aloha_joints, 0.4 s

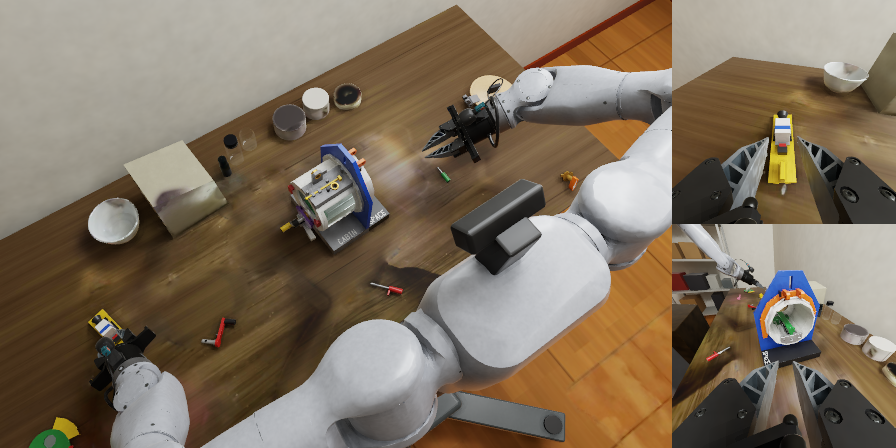R joints -8 -11 -33 -90 63 -24 47, 363 -230 174, 26 85 -46, 95 -30 0, 16. L joints 32 -6 23 -84 -103 -20 7, 406 549 75, 79 21 -58, 27 -96 2, 34. Camera -34 286 1134, 35 -23 -91, -56 -83 0
[0.557, -0.098, 0.405, -1.463, -1.798, -0.347, 0.122, 0.41, -0.139, -0.194, -0.573, -1.570, 1.095, -0.423, 0.818, 0.19]

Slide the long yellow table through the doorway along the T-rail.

[0.793, -0.272, 0.518, -1.334, -1.868, -0.906, 0.110, 0.40, -0.139, -0.194, -0.573, -1.570, 1.095, -0.423, 0.818, 0.20]
